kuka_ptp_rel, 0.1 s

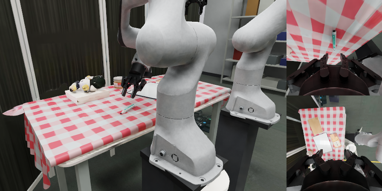R joints -1 -41 0 -132 -1 94 45, 340 -260 466, 5 -1 -100, -100 2 -5, 85. L joints 2 19 -29 -134 37 112 -29, 377 153 86, -20 60 -77, -95 -32 0, 45. Camera -323 641 378, 72 -60 -33, -64 -77 0

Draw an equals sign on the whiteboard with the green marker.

R: PTP_REL {A1 0.00, A2 -0.11, A3 -0.01, A4 0.03, A5 0.00, A6 -0.16, A7 -0.01}
L: PTP_REL {A1 -0.02, A2 0.04, A3 0.05, A4 0.03, A5 0.01, A6 0.05, A7 0.04}
L: GRIP(45.0)
